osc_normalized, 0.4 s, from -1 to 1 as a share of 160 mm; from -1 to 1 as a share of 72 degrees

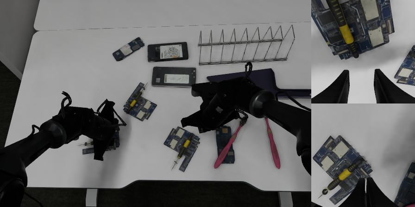R 280 -58 69, -5 27 -96, 25 -93 -27, 2. L 259 203 64, 16 -15 -98, 97 -15 18, 28. Camera -4 4 858, 41 9 -91, 4 -100 -8

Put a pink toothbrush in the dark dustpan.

[-0.058, -0.366, 0.048, -0.138, 0.024, -0.394, 0.96, 0.031, 0.160, 0.004, 0.079, 0.083, 0.170, 0.44]
